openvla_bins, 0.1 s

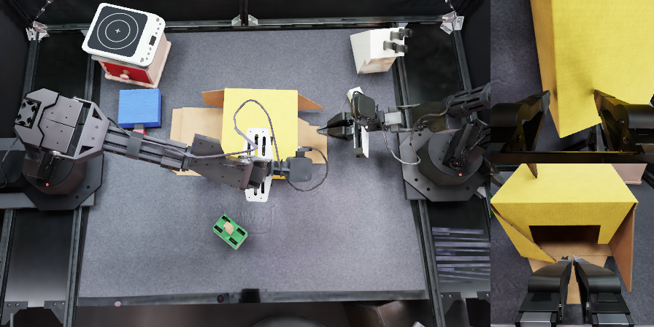R 186 -80 992, -88 9 46, 5 -96 28, 0. L 44 -13 927, 23 -12 97, 1 -99 -12, 54. Camera 1010, -1 -29 -96

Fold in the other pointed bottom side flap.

129 116 128 127 126 130 0 128 128 128 128 128 129 255
